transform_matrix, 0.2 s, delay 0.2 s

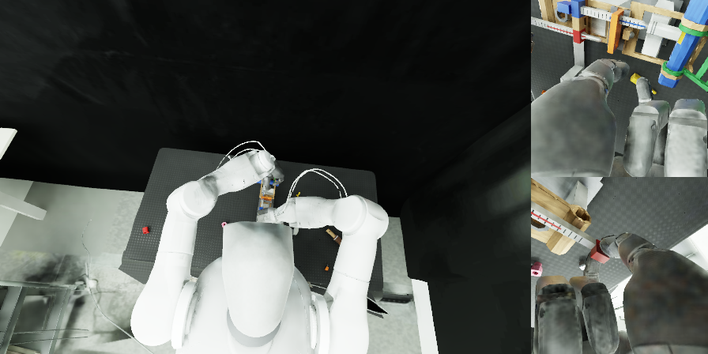R 329 -10 114, 1 2 -100, -7 -100 -2, 7, tips -38 -89 191, -35 -101 190, -21 -77 97, -3 -80 91, 17 -87 79. L 515 -18 171, -22 17 -96, 75 -60 -28, 17, tips -42 87 192, -40 110 192, -20 80 100, 0 82 92, 19 85 84. Camera 52 -12 1242, 43 2 -90, 10 -99 2
right matrix: 0.997 -0.070 0.008 0.329 -0.071 -0.997 0.022 -0.010 0.007 -0.022 -1.000 0.114; gripper: 0.007; thumb: -0.038 -0.089 0.191; index: -0.035 -0.101 0.190; middle: -0.021 -0.077 0.097; ring: -0.003 -0.080 0.091; little: 0.017 -0.087 0.079
left matrix: 0.620 0.754 -0.218 0.515 0.784 -0.596 0.170 -0.018 -0.002 -0.276 -0.961 0.171; gripper: 0.017; thumb: -0.042 0.087 0.192; index: -0.040 0.110 0.192; middle: -0.020 0.080 0.100; ring: 0.000 0.082 0.092; little: 0.019 0.085 0.084

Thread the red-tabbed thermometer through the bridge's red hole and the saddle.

right matrix: 0.997 -0.071 0.007 0.338 -0.071 -0.997 0.023 -0.011 0.006 -0.023 -1.000 0.114; gripper: 0.000
left gripper: 0.020; index: -0.040 0.109 0.191
